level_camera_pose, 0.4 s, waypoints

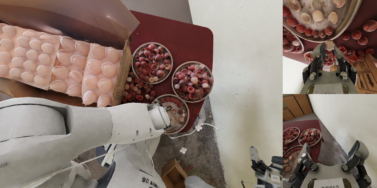R 501 407 -237, 28 29 91, 95 2 -30, 126. L 72 618 -90, 11 99 7, -89 13 -44, 27. Camera 704, 0 100 -4, 100 0 0
R625602191528529591595502470126 L518655227511599507411513456027

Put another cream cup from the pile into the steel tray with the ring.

L525655218503600495400503497022
